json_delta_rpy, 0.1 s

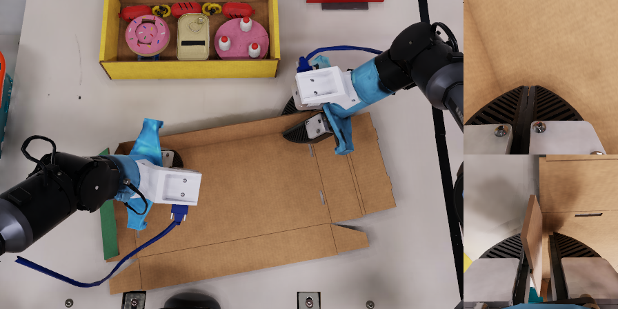R 361 -126 166, -14 61 -78, -98 -17 4, 16. L 283 73 167, 27 -33 -90, -92 19 -34, 0. Camera 122 -29 834, 27 1 -96, 0 -100 -1

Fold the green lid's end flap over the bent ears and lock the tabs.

{"right": {"position": {"x": -0.7, "y": 14.6, "z": 2.0}, "rotation": {"roll": -0.1, "pitch": 0.1, "yaw": 0.1}, "grip": 0.17}}
